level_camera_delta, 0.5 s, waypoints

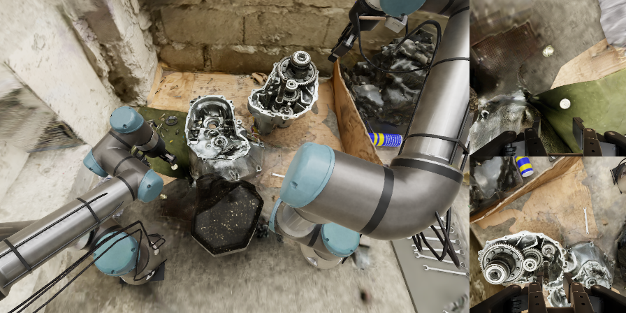R 283 515 620, -23 97 11, -44 0 -90, 31. L -267 843 450, 11 99 13, -85 2 53, 46. Camera 986, -1 88 48, 100 2 0

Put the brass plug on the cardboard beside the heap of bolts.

R500500500500500500499 L456598400484508513499
